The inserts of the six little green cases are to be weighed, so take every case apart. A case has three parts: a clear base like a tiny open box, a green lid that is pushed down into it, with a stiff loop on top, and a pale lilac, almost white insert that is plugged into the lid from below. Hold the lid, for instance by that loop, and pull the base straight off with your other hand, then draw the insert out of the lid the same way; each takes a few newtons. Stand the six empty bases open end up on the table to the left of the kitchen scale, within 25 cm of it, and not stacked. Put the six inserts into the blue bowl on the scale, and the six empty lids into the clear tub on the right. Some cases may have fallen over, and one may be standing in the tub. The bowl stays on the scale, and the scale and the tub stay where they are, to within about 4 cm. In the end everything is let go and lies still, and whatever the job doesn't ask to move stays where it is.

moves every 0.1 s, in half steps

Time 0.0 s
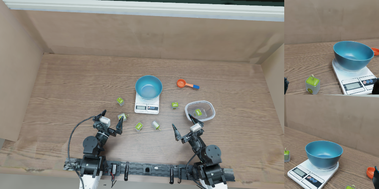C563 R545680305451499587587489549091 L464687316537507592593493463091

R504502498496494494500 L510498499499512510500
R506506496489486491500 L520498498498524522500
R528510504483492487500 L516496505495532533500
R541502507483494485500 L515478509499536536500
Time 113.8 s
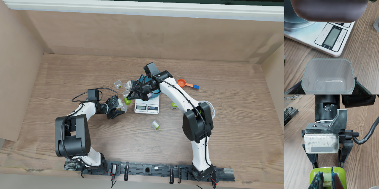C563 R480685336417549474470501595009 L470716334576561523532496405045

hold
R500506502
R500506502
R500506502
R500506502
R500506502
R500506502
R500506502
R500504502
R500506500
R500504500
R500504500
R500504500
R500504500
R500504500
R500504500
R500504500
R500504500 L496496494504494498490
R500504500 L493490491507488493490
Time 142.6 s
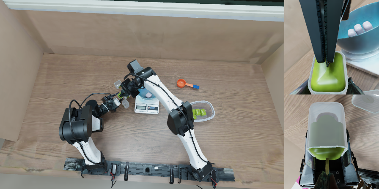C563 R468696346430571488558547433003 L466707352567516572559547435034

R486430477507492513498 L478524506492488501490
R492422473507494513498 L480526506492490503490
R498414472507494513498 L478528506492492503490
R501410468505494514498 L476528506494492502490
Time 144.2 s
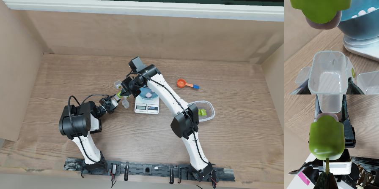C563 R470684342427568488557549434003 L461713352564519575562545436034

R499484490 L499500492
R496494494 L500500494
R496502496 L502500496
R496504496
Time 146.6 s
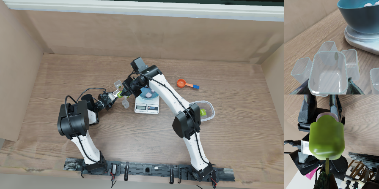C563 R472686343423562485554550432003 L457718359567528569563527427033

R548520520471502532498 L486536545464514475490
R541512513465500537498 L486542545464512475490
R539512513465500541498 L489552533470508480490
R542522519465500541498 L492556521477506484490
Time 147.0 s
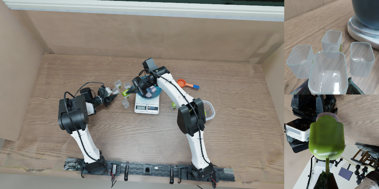C563 R479689348413545480543549424003 L455725366573533560562506422033

R533520513472500530498 L499550508485506489490
R521514508480498524498 L498542504491504491490
R506504498487498515498 L500526504495504492529
R502504494491498509498 L498518504498504494529
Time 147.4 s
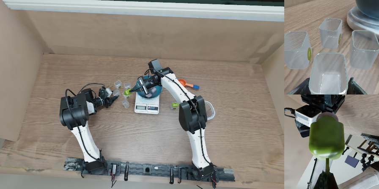C563 R482690350408533477537549421003 L455730366574534558561500421049

R504510494490500503498 L498510506500502496523
R504510496492500501498 L498510504
R504510498494500500498 L498510504
R504508500 L500512502498502494500
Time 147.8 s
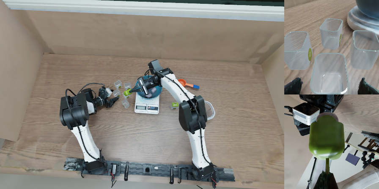C563 R482690349408532476537548420003 L455730366575534558561500421061

R504510500 L493492491502504498500
R504510502 L488472477508506499500
R504508502 L477448470512508503500
R504506502 L471424464519508509500
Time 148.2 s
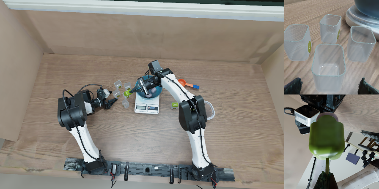C563 R482690349408531476537547420003 L452729363576534556561495421061

R502504502 L480406472529512514500
L490404477537514515500
L526420470539518517500
L553436460537522517500
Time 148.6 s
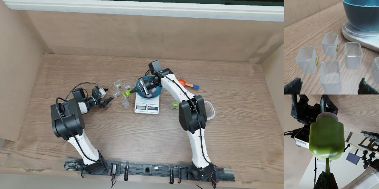C563 R482691349408531476537547420003 L450716360576530557557510418061

L571446454536522517500
L579446456537522517500
L579448456537520517500
L573452456533518515500
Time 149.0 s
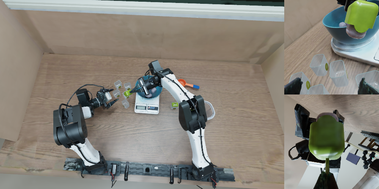C563 R482691349408531476537547420003 L460708354580526554547530417061

L550468468523512512500
L546476478519508511500
L547480484519506511500
L551482484515506509500
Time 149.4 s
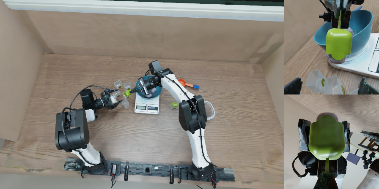C563 R482691349408531476537547420003 L467704351582523552541541418061

L542490493509502507500
L532498501504500506500
L529502506
L525506508
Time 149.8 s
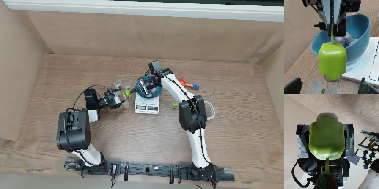C563 R482691349408531476537547420003 L472703352583522551537547420061

L523508508
L521512510
L517510509
L515510509
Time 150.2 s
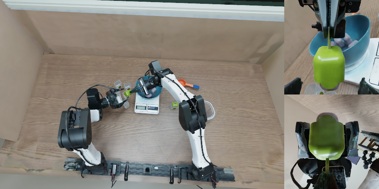C563 R482691349408531476537547420003 L474703352583523551537546419061

L515508511
L513508511
L511506509
L509502507
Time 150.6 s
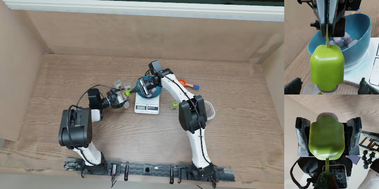C563 R482691349408531476537547420003 L475705353583523551537545419061

L509500507
L509500507
L509500507
L506500505
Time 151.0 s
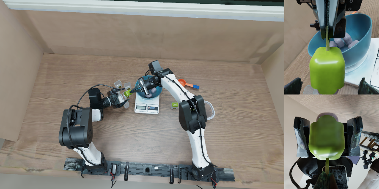C563 R482691349408531476537547420003 L476704353583523551537545419061

L502500504
hold
hold
hold
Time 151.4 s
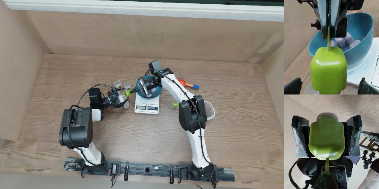C563 R482691349408531476537547420003 L476705354582524552538546419061

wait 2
L502506500
L504512502498500498500
L504512500
L502506502
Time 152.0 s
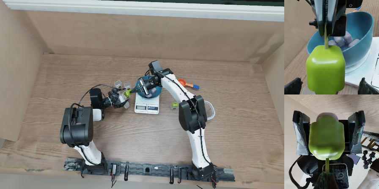C563 R482691349408531476537547420003 L477706354582524552538545419061

L500500502
hold
hold
hold
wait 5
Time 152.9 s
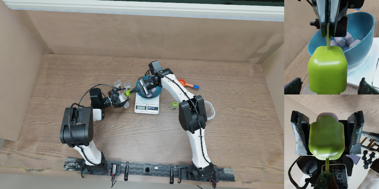C563 R482691349408531476537547420003 L477706354582523552538545419061

L498502500500500500460
L500500500500500500460
L500500500500500500461
L500500500500500500478
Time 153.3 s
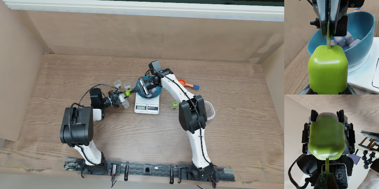C563 R482691349408531476537546419003 L477706354582524552538545419021

L500500500500500500480
L500498500502500500480
L500500500500500500480
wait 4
R504472504504500506498 L490518499494494500490
R507446507507500511498 L482538497488488501490
R510432503509500513498 L476546500486486503490
R514418501507498517498 L474550498482484503490
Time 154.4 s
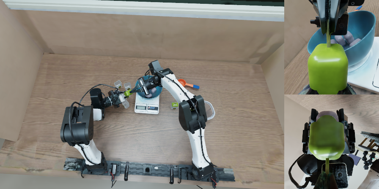C563 R482691349408532477537546419003 L477706355582523552539545419021

R524404496512496519498 L472550498484484505490
R527394492518496519498 L474544496488488503490
R531404489527494514498 L474524504496490502490
R533408489535494511498 L475514512500492504490
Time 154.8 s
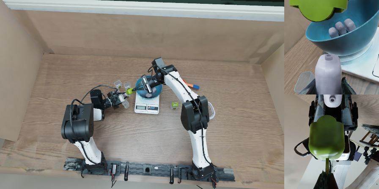C563 R486684349408529475536546419003 L474712356578528555543540419021

R546442494538492503498 L485492515502492506490
R556476497538492493498 L495472518505492508490
R570498498539490483498 L500458520503488508490
R580514498538488477498 L502440520503484510490
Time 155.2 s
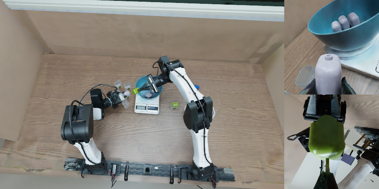C563 R495680346411537474542549424003 L473712357575533557546537419021

R586516491540486473498 L508434519497482512490
R587518487540484473498 L510434519491480513490
R589512481540484471498 L510436521489478513490
R592504474540484469498 L510436521489476513490
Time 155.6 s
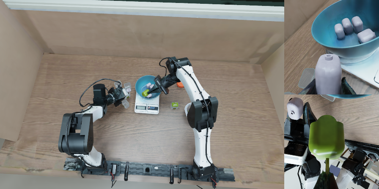C563 R508685344419552475554551433003 L476706358568545558550530419021

R596500470538484469498 L510440519489476513490
R600502470535484467498 L510440519487476511490
R600510470533484465498 L510442521487474511490
R600514470533482465498 L512442521487474511490
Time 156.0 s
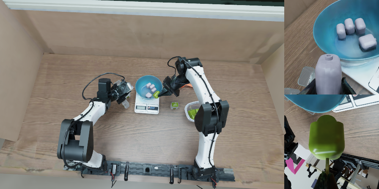C563 R522686341429568479565551444003 L479702359559558557555522420021

R598514470531482465498 L514456521485474511490
R598512472531482465498 L514468521483474511490
R598514474533482465498 L516472521481476512490
R598514476533482465498 L518480523479476512490
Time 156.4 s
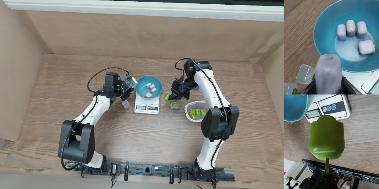C563 R536689337442580484577546455003 L483698360549569553562515423021

R598512474531484465498 L520486524479476512490
R598512474531484465498 L522490522479474512490
R596514472529484464498 L524488522479474512490
R596514472529482464498 L524486522481474512490
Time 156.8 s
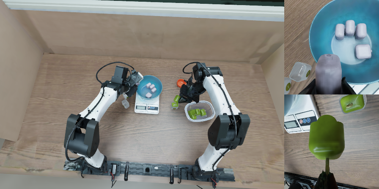C563 R549692334456590494586539467003 L489697361539580546568508428021

R596516472527482464498 L526490524481476512490
R596516472527482464498 L526494524481476512490
R596514470527482464498 L528496524481476512490
R594514468525482464498 L530496524481476510490
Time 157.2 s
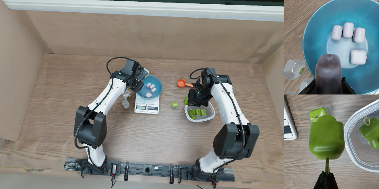C563 R563695332471596505593530478003 L494697363529589536575503434021

R594514468525482464498 L530496524481476510490
R594516470523482464498 L530500524481476510490
R592518468523482464498 L532510523481478512490
R590518469523484464498 L534520521481480512490
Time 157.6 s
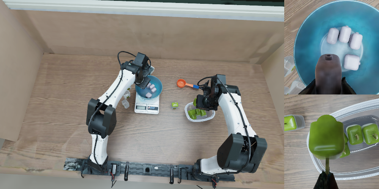C563 R576698329485597518598518487003 L500698366520595526581499441021

R586520467521486466498 L524532518485484509490
R581524465520490468498 L511540513491488507490
R560544469514492475498 L496552502493492507490
R538556473507492481498 L492556495493494507490
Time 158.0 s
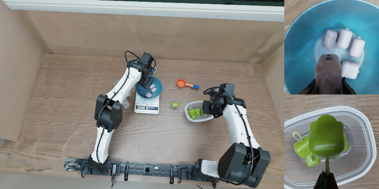C563 R587704327496595530599506492003 L503704367516597521584498446021

R520550476501492488498 L491552491495498506490
R512544479497496492498 L489550489493498507490
R511540483498498494498 L491542491495500506490
R507540481496500494498 L493534493496500504490
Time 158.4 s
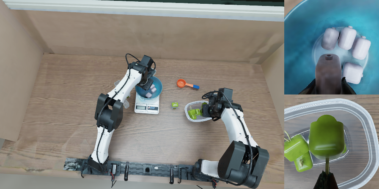C563 R588710326498595531600504494003 L503709367515597519584498446021

R507540481494500496498 L491532493496500504490
R507538481494500496498 L491530491496500506490
R507534483494500496498 L491526493496500504490
R505528482494500496498 L493524493496500504490
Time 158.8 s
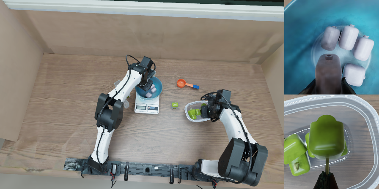C563 R589713327498595531600503494003 L503711367515597519584498446021

R507526485496500496498 L496520496
R507526489498500496498 L496518500500500502490
R507528491500500496498 L498516504
R507526487 L498516500
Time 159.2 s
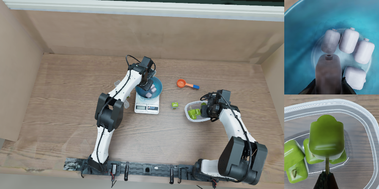C563 R589714328499594534600503495003 L503711368515597520584498446021

R505522482494502498498 L496516496
R504520480494502498498 L496514496
R504520480494502498498 L496514496
R504520480492502499498 L496514496
R504520480492502499498 L496514496
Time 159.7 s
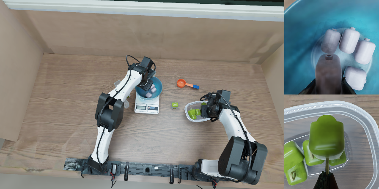C563 R589714329500594534600502495003 L503712368515597520584498446021

R504520480492502499498 L496512496
R502520480492500499498 L496508496
R500518480492500499498 L498504498
R500518480492500499498
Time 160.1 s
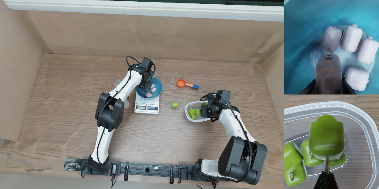C563 R590714329500594535600502495003 L502713367514597519585498447021

R500518480492502499498
R500518480492502499498
R498498494494500498498 L500500500502500500515
R495480510 L500500500502500500515
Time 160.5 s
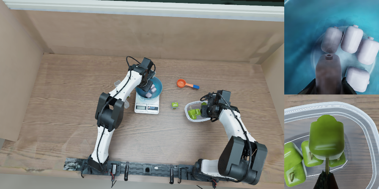C563 R590715328500594534600502495003 L502714367514597519585499447028

R497478514496498498515 L500498498500500500513
R502478520502500498515 L502492500
R500472526508498497511 L502492502
R500468528510498497500 L502492502
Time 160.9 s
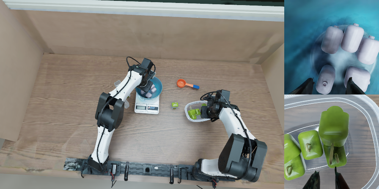C563 R590716327499596529600502494016 L502714367514597519585499447035

R500468528510498497500 L502492502
R500470526510498497500 L500492502
R500452520512500497500 L502462506506500498500
R499440508512500497500 L507432509512502495500
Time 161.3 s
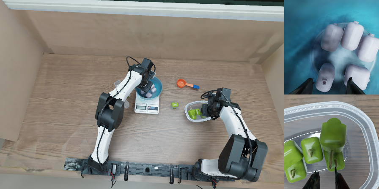C563 R590713329500595531600502495016 L502713367513597518585499447035

R492420499516504497500 L505406510513504491500
R486406495520506496500 L500388504513508489500
R459436491520504498500 L484392481514516481500
R439472487520504500500 L473400462518524472500
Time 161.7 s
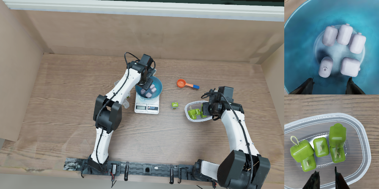C563 R586701328502592539600500495016 L502703365517596521583498444035

R424506484518502503506 L462432447519532464500
R424528478516504503506 L455462445519534462500
R429526486518504501507 L459482445519538462500
R431522490520506500500 L467488444521540460500
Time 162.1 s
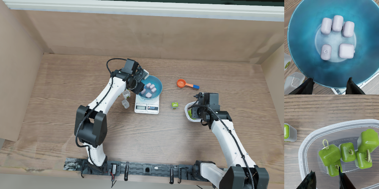C563 R571703328500586550600500500024 L494698358537588529574491433035

R433518493522506500506 L472480448525542458510
R435520491522508500500 L474474448527542458510
R435520491522506500506 L476472448529542458511
R435520491522504500505 L476472446531544457507
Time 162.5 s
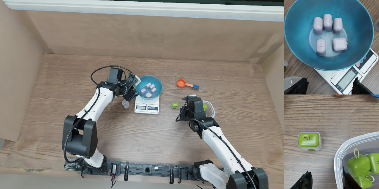C563 R557704329498578563600500503031 L488698352557576532560487421049

R444532501516502501500 L476474446531544457510
R454544508508502499500 L476472446535544457507
R481544516502506498500 L476470448539544459510
R501536518500508498500 L476468448541544459507
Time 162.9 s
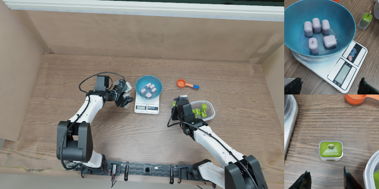C563 R549708333496573568600501505032 L482699346575560530545488411062

R511520509500508498500 L472476450543542460509
R512514501500506500500 L468484454543542460507
R510506497 L463486463547540462510
R508506497 L462488471549538464507
